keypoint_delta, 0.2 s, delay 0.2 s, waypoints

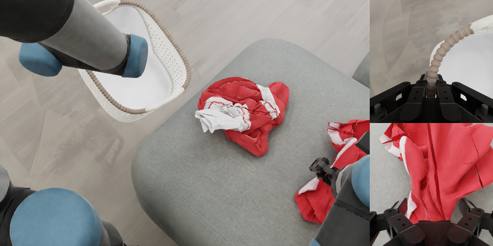R 297 757 280, 16 94 31, 74 9 -67, 85. L -268 803 650, -15 97 21, 87 2 49, 7. Camera 812, 0 87 49, 100 0 0

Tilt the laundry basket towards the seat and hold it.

R495468490497499503503500496 L500500499494500499506500505
